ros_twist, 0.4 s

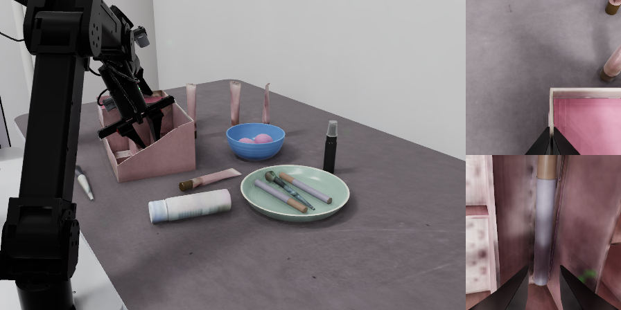R 296 22 48, 30 -15 -94, 94 -11 32, 22. L 383 223 111, 63 -13 -77, -21 -98 0, 2. Camera -55 -793 415, 52 75 -40, 82 -57 0

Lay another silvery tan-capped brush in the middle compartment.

right_twist: {linear: {x: -0.004, y: -0.001, z: 0.050}, angular: {x: 0.00, y: 0.00, z: 0.02}}
right_gripper: {position: 0.021}
left_twist: {linear: {x: 0.000, y: 0.000, z: 0.000}, angular: {x: 0.00, y: 0.00, z: 0.00}}
left_gripper: {position: 0.000}
